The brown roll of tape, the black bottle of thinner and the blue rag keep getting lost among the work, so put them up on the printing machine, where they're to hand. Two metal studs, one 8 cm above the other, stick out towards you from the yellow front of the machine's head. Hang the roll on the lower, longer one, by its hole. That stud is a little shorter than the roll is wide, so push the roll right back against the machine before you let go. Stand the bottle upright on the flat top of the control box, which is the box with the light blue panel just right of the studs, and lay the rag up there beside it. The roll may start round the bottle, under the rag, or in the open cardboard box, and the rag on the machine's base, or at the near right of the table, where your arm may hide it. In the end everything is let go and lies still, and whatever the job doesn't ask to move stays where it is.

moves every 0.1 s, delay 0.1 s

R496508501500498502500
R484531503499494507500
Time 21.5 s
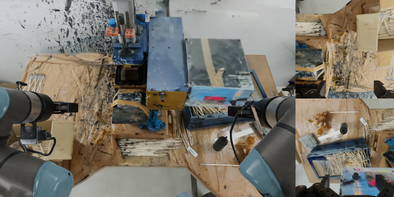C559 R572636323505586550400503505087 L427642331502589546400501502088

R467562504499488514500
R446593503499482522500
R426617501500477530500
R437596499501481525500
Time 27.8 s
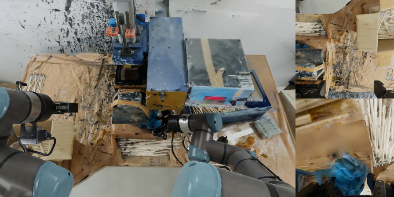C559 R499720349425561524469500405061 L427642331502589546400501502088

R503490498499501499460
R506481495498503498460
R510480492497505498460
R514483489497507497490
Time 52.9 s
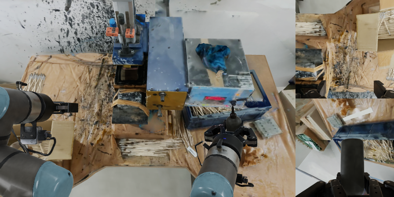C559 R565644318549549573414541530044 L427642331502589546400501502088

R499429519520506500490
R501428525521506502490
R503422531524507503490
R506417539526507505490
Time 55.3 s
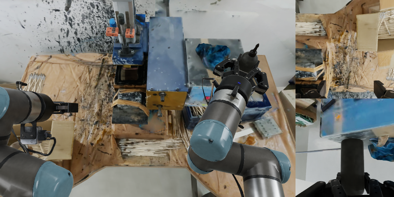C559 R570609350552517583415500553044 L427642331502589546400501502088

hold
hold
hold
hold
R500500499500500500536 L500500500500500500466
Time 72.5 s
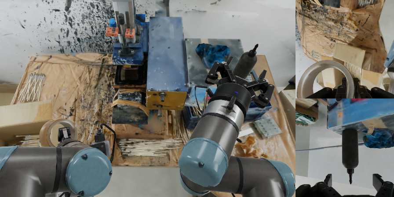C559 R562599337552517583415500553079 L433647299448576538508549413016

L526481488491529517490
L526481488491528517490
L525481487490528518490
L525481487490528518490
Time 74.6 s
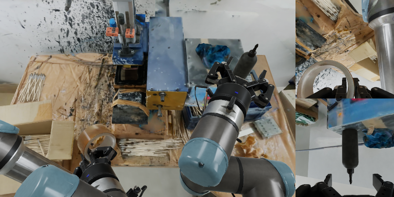C559 R562599337552517583415500553079 L456638293458565563426516434016

L586550551511543510490
L586548554515544512490
L581542554518543514490
L571535551521539515490
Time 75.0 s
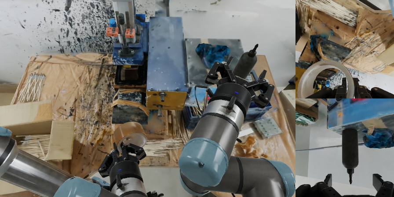C559 R562599337552517583415500553079 L477650304479557579407514465016

L559526545522534515490
L545518537520527514490
L531512527516519511490
L518507518511512507490
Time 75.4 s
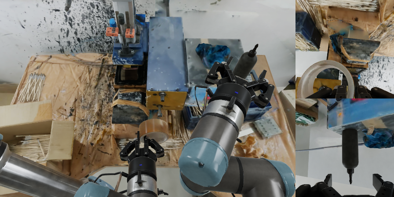C559 R562599337552517583415500553079 L493657315499541591400505496016

L509503511507506504490
L504502506504503502490
L501501503
L500500502
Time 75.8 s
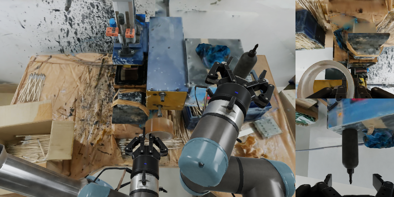C559 R562599337552517583415500553079 L496658318504535594400500504016

hold
hold
hold
hold
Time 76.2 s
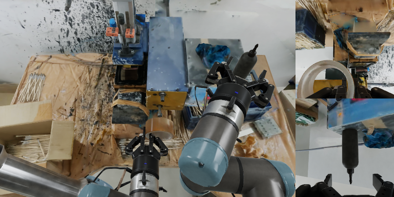C559 R562599337552517583415500553079 L496658319504534594400499504016

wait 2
L500501500
L502503502499500499490
L504505505
L506507509498500500490
L507507514
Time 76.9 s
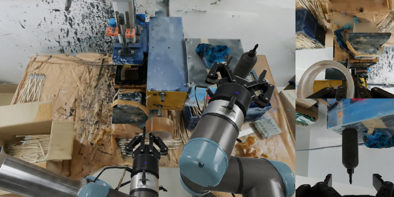C559 R562599337552517583415500553079 L496659319504534594400500504016

L507507518
L505505522
L502503524
L498501525
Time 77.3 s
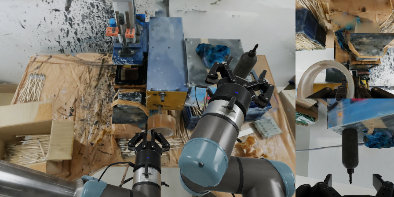C559 R562599337552517583415500553079 L498661323504536593400500504016

L495499524501500500490
L493498522
L494498517
L495498511
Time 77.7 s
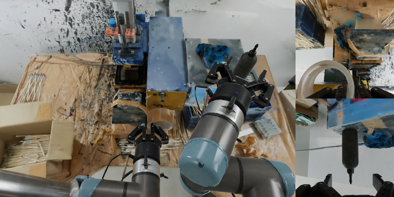C559 R562599337552517583415500553079 L497661329504535593400501504015

L497499507
L498500503
L499500502
hold
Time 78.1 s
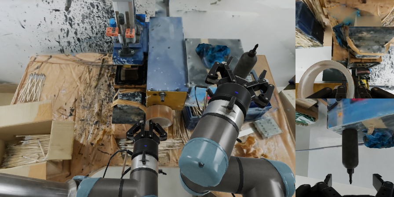C559 R562599337552517583415500553079 L496660331504535594400501504015

hold
hold
L501500500501500501490
L501500501
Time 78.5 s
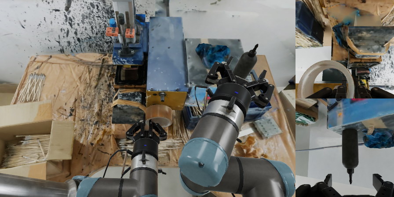C559 R562599337552517583415500553079 L496660331504535594400500504015

hold
L501500501
L500500502
L500500502
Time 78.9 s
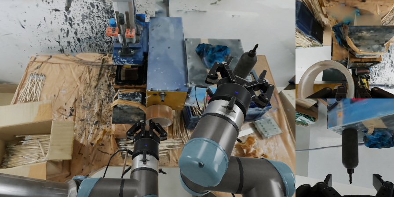C559 R562599337552517583415500553079 L496660331504534594400499504015

L500500502
L500500502
L500500502
L500500503
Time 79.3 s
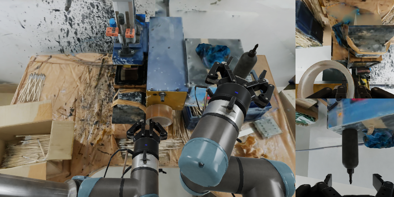C559 R562599337552517583415500553079 L497660332504534594400499504015

L499500503
L499500503
L499501502
L500501502
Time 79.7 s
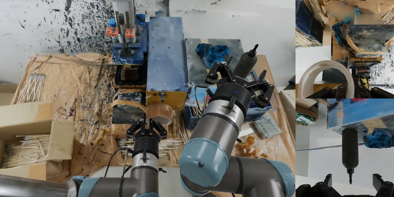C559 R562599337552517583415500553079 L496660333504534594400499504015

L500501502
L500500500
hold
hold
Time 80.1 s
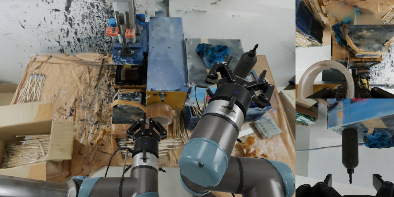C559 R562599337552517583415500553079 L496661333504534594400499504016

hold
hold
L501499500500500500521
L501499501500500500521
L500500501500500500521
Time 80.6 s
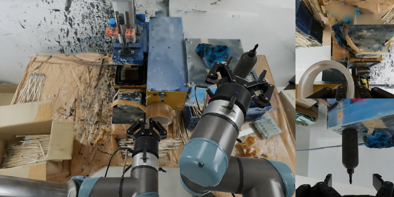C559 R562599337552517583415500553079 L496660333504534594400499504016

L500500501500500500521
L500501501500500500512
L500501500
hold
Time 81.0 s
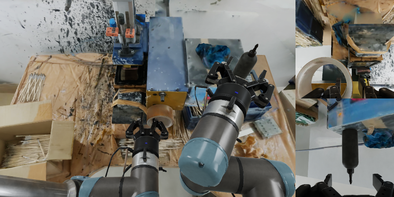C559 R562599337552517583415500553079 L497660333504534594400500504037

hold
hold
L500501499
L502501496
L505502491499501500500
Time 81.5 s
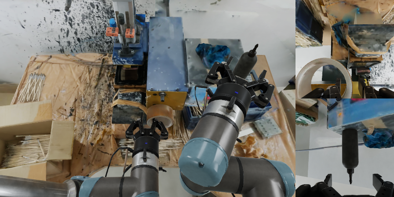C559 R562599337552517583415500553079 L497660333504534594400499504037

L507502486
L508501481498501499500
L507500477
L504498475
